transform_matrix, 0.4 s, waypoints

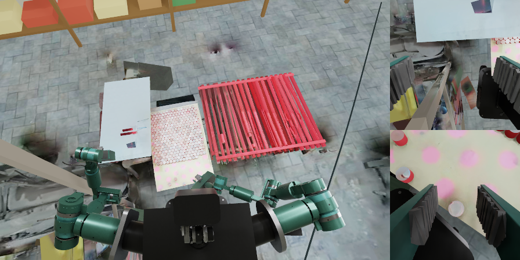R 285 -12 57, 43 35 -83, 67 -74 4, 38. L 352 472 386, 23 2 -97, 3 -100 -1, 80. Camera -49 -5 1576, 41 -1 -91, -6 -100 -2
right matrix: 0.603 0.670 0.433 0.285 0.573 -0.741 0.350 -0.012 0.556 0.037 -0.831 0.057; gripper: 0.038
left matrix: 0.974 0.034 0.226 0.352 0.030 -0.999 0.020 0.472 0.226 -0.013 -0.974 0.386; gripper: 0.080

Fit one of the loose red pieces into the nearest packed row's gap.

right matrix: 0.601 0.670 0.436 0.286 0.571 -0.742 0.352 -0.012 0.559 0.037 -0.828 0.038; gripper: 0.035
left matrix: 0.974 0.035 0.225 0.352 0.031 -0.999 0.022 0.472 0.226 -0.014 -0.974 0.386
